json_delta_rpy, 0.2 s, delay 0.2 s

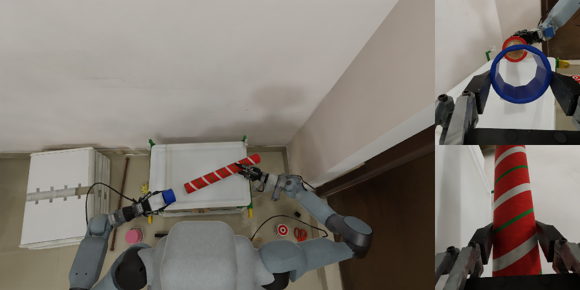R 415 -135 402, 35 93 3, 18 -10 98, 50. L 256 189 446, 41 -91 -3, -90 -39 -18, 64. Camera 65 -25 1568, 37 -1 -93, 0 -100 2

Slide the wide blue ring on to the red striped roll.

{"right": {"position": {"x": -0.1, "y": -0.1, "z": -1.7}, "rotation": {"roll": -0.3, "pitch": 0.0, "yaw": -0.2}, "grip": 0.09}, "left": {"position": {"x": 3.7, "y": -8.4, "z": 3.7}, "rotation": {"roll": -0.9, "pitch": -0.2, "yaw": 0.2}, "grip": 0.23}}
